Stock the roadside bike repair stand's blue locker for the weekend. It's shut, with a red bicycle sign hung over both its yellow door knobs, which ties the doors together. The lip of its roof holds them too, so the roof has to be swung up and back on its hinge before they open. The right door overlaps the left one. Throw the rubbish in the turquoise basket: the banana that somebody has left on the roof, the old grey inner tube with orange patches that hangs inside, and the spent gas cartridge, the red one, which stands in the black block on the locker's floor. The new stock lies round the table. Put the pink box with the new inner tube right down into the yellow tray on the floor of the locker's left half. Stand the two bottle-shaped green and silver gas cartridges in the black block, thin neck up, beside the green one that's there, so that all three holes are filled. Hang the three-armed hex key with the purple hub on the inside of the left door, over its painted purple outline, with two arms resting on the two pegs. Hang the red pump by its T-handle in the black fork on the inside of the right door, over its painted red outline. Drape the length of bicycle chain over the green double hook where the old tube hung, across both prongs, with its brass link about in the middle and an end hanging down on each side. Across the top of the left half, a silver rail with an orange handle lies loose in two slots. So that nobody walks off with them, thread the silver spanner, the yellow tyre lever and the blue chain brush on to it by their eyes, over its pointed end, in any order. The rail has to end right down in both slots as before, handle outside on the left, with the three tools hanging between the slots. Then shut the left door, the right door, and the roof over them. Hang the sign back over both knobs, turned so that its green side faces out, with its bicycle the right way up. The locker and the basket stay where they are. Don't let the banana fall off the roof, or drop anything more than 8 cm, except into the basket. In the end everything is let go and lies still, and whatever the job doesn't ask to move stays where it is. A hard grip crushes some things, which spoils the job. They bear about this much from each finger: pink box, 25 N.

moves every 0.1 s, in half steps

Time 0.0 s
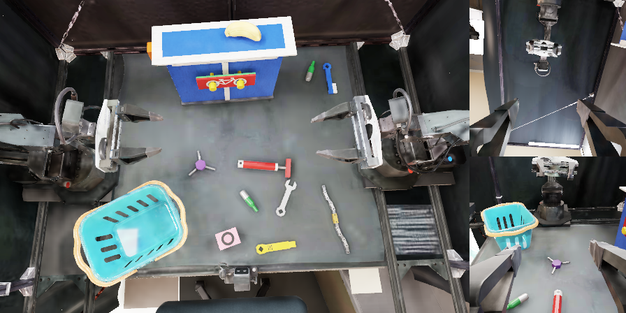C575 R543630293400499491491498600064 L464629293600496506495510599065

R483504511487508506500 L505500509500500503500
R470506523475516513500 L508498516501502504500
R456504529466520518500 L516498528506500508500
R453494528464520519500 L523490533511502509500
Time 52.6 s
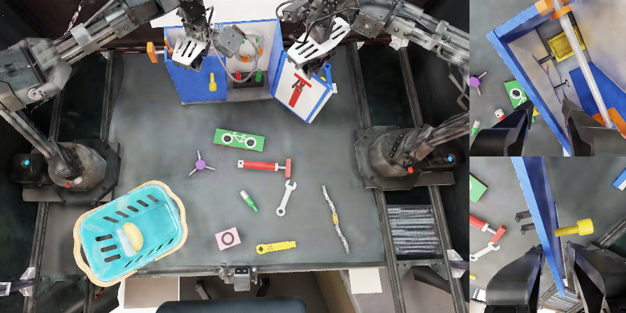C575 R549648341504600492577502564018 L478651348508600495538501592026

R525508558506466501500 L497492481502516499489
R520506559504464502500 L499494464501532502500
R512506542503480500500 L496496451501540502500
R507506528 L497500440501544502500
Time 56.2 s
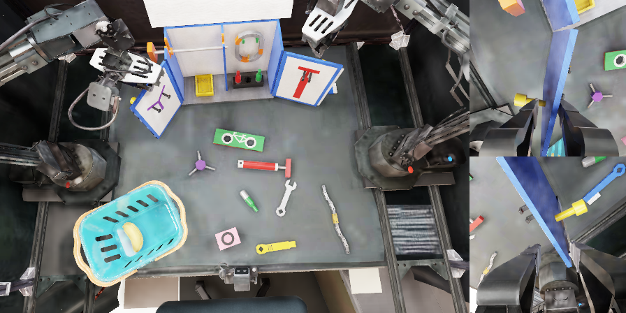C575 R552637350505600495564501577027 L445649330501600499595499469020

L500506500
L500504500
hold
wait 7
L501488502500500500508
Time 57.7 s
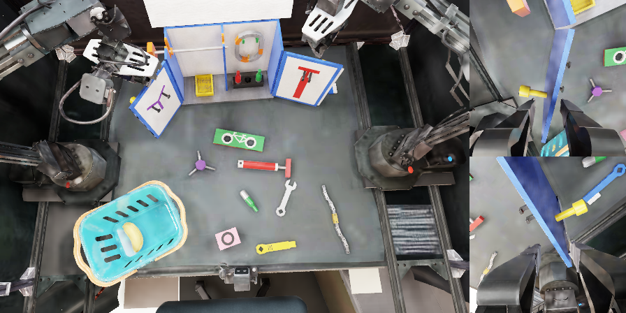C575 R552637350505600495564501577027 L444641330498600497595501469027

L505466503
L505486503
L505490503
L505490503
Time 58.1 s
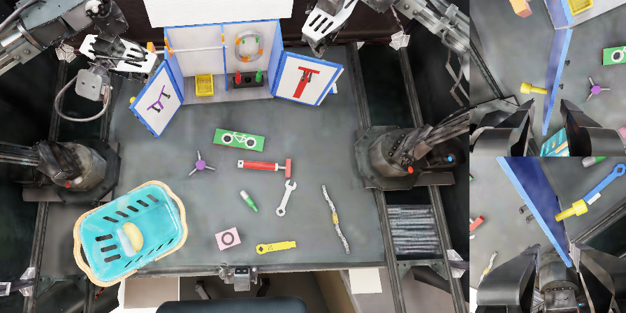C575 R552637350505600495564501577027 L444639330498600497595501469027

L505492503
L505492503
L501496502
hold
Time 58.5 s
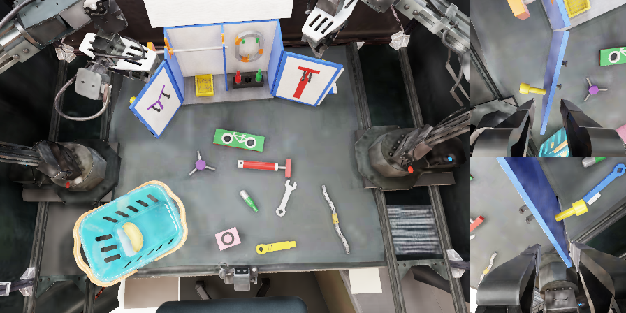C575 R552637350505600495564501577027 L445638331500600498595500469027

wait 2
R496488498512494498500 L491482523502488499506
R492474499522490495500 L482464547503476500506
R490468498525488495500 L477462553501472502500
R485472497527488495506 L475480560501472502500
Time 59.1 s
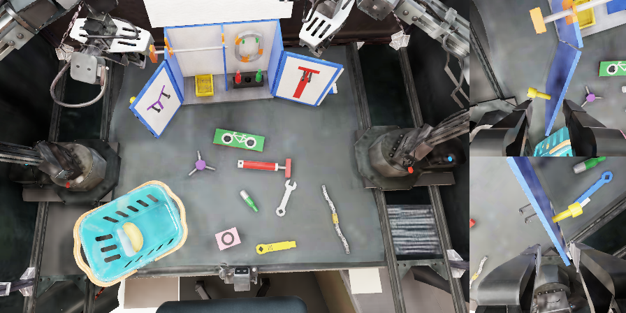C575 R550635349508600506559491580028 L442633338501600499598499480032

R479478497527488495506 L471496568501470502500
R473482496529488494500 L468504574501468502500
R472490497529488494500 L468504577500468500500
R470498502529488494500 L469504578500470500500
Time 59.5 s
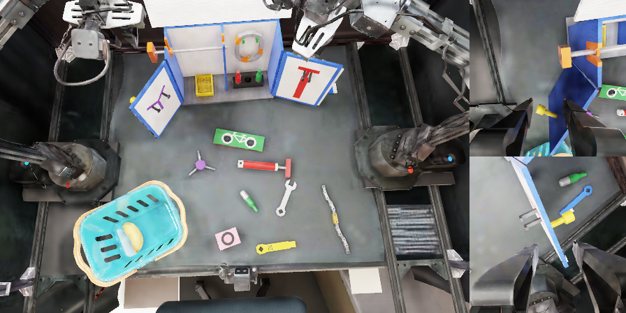C575 R546632348510597523552475582032 L436633351501600499600499498032

R469506503528490493500 L469502578503470500500
R466514500532488489507 L482502547501480502500
R463520500538484486507 L491502520501490502500
R460524499541482487507
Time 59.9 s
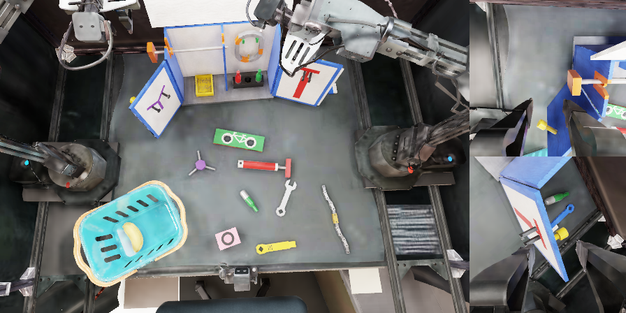C575 R540633348511591540546460579039 L433633359501600500600499509032

R459526501541482487500
R461528504543482485505
R461528504543484485500
R461528506543482485505
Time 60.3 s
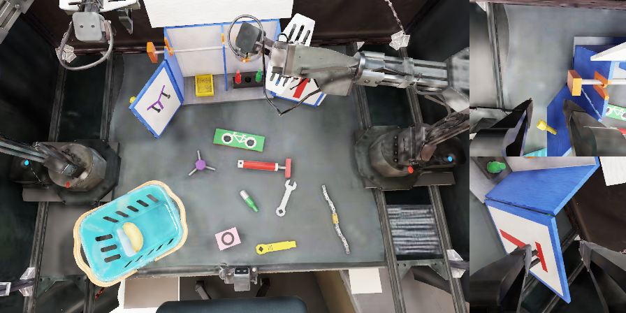C575 R532637347511576564532436570046 L433633359500600500600500510032

R461528506543482485500
R462528508543482485500
R462528508543482485500
R464526509544482487500
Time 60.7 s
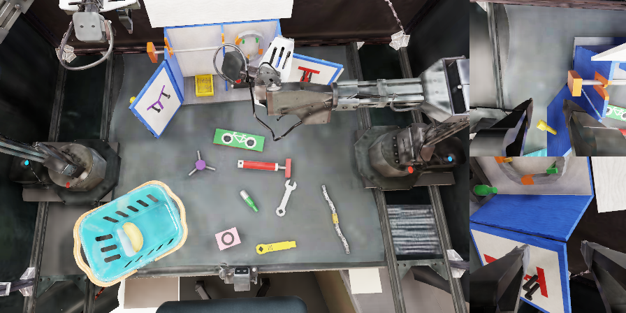C575 R525642348509560580522421557048 L433633359500600500600500510032

R462526511544482487500
R463524515544482487500
R464524517544482487500
R467522523544482487500
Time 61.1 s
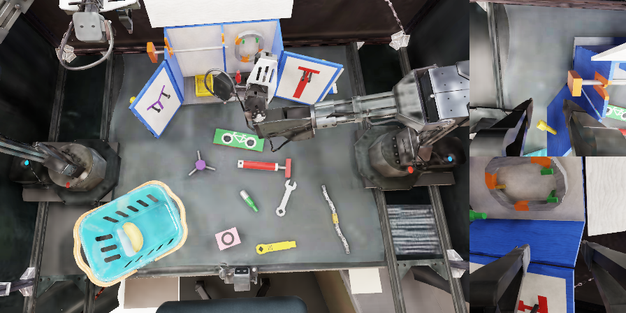C575 R517647351502535594509407535048 L433633359500600500600500510032

R469520526544482487500
R473516533544482487500
R479512534539482488500
R487506529529488491500
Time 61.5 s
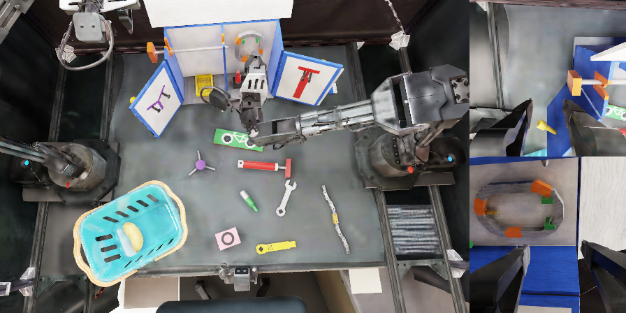C575 R512650354493513599500401513048 L433633359500600500600500510032

R498504533519494495500
R503500531513498497500
R504498530512498498500
R505500527510498497500
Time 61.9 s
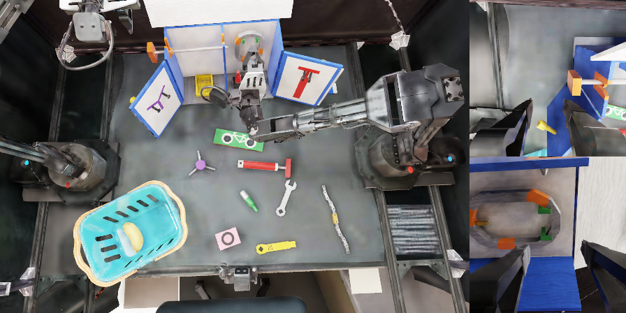C575 R511650358490506599498400506048 L433633359500600500600500510032

R506500526509498498500
R506502526509500498500
R505500525509500498500
R507500520506500498500
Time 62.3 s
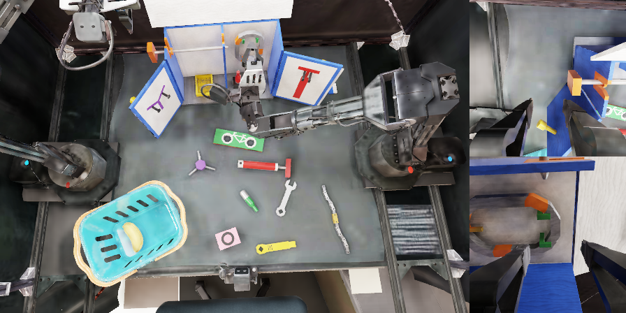C575 R510650361489503599497400503048 L433633359500600500600500510032

R507498515
R508500509
R509498508
R509500508
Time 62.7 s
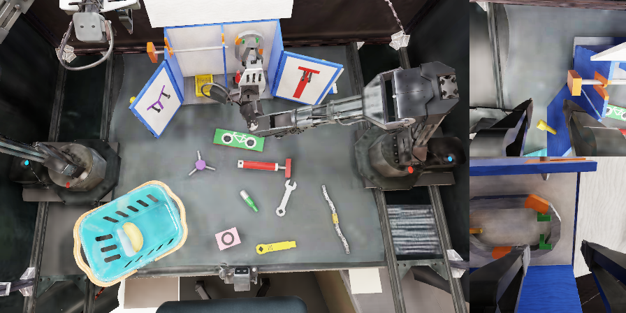C575 R510650362488503599497400502048 L433633359500600500600500510032

R509498508
R507498505
R505498503
R504498502
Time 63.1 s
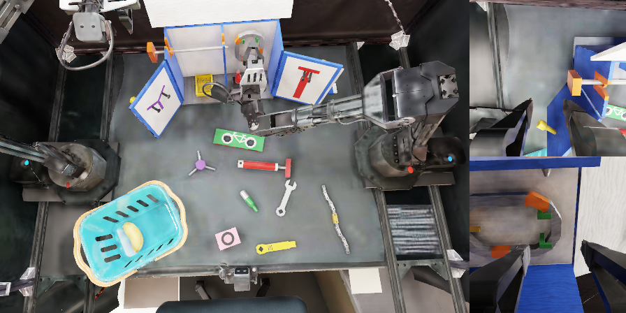C575 R511651363489502599497400502048 L433633359500600500600500510032

hold
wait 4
R497496518
R497496534
R495494541
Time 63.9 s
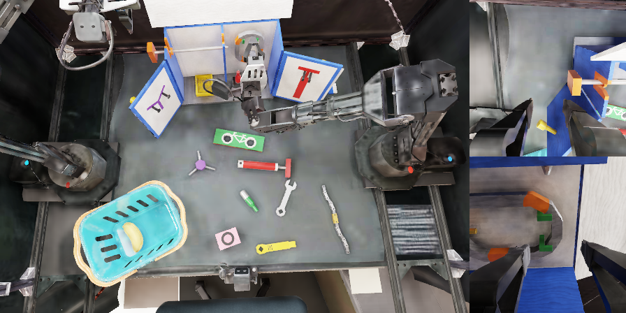C575 R511651366489502599496400501048 L433633359500600500600500510032

R493494529
R490496522
R487496519
R488496517
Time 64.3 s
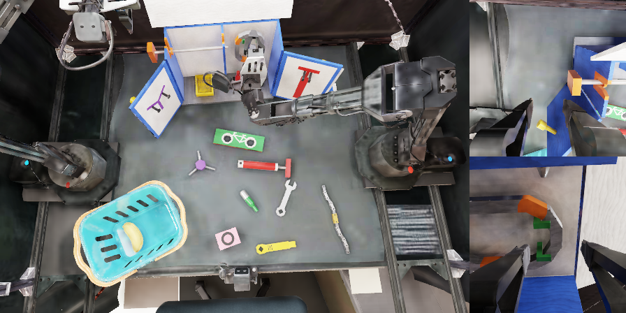C575 R511650370489502599497400501048 L433633359500600500600500510032

R490498519
R490498519501498502500
R488498517
R488498517
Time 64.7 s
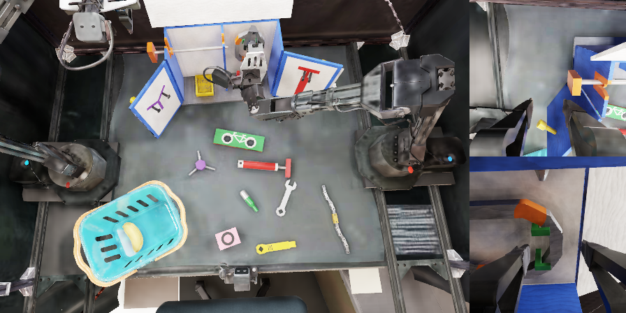C575 R511650373489501599497400501048 L433633359500600500600500510032

R490498513
R490498506
R491498502
R490500501
R490498501
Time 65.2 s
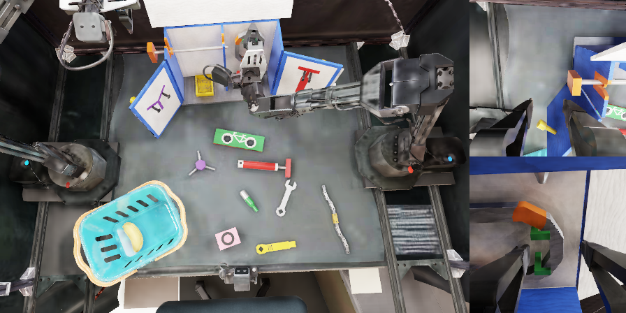C575 R511650375489501599497400501048 L433633359500600500600500510032

R492498499
R494500499
R496500501
R496500498
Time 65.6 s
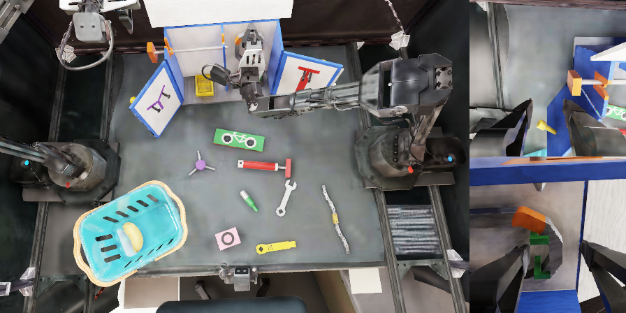C575 R510650375489501599498400501048 L433633359500600500600500510032

R500500500500502500460
R499500498500500500460
R503500500500502500466
R500500500500500500486
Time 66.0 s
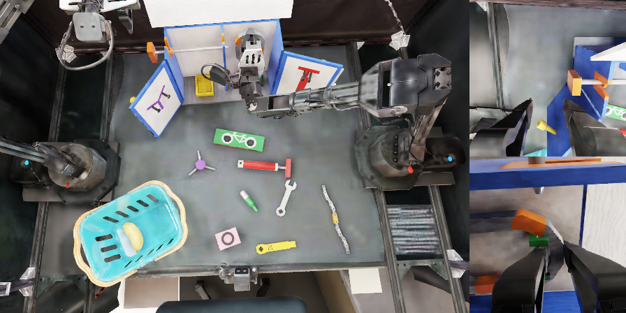C575 R510649375489501599498400501012 L433633359500600500600500510032

R501502502500500500488
R503500500500500500489
R502502499499500498489
hold
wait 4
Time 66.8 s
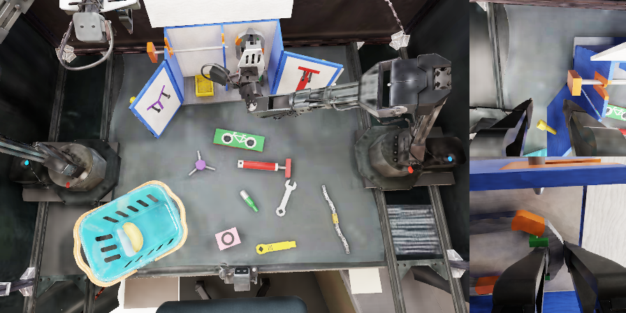C575 R510649375489501599498400501012 L433633359500600500600500510032

R503480500
R503462500
R502446499
R501434502502502506490
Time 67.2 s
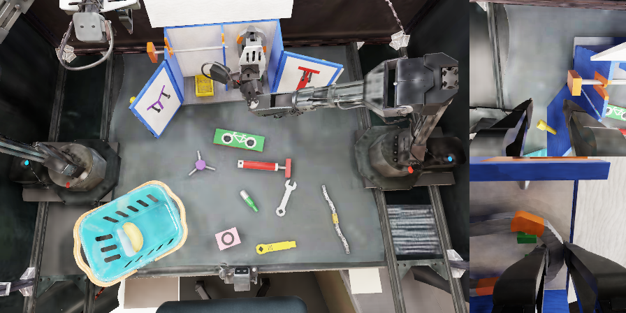C575 R510646374489502599495400502012 L433633359500600500600500510032

R498448501502500506490
R497464500502500506490
R498476501501500507490
R497480500502498506490
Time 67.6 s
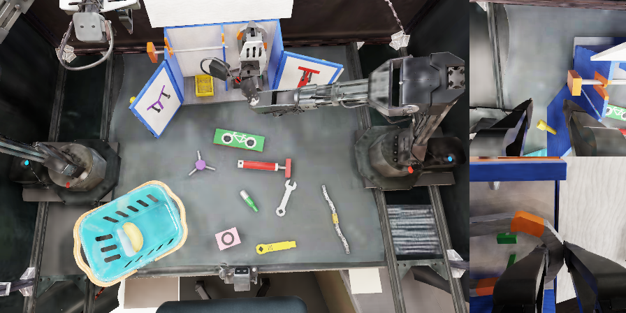C575 R510643375490502599495400502011 L433633359500600500600500510032

R498478470502498506490
R500476440502498506490
R502480428
R505488418
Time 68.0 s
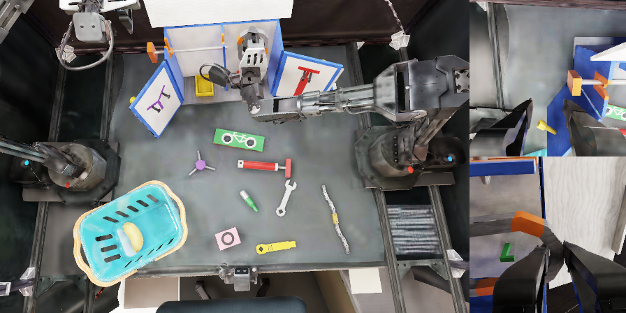C575 R511640367490501599498400501011 L433633359500600500600500510032

R508490415
R507492427
R495494426491492505490
R484496422482488510490
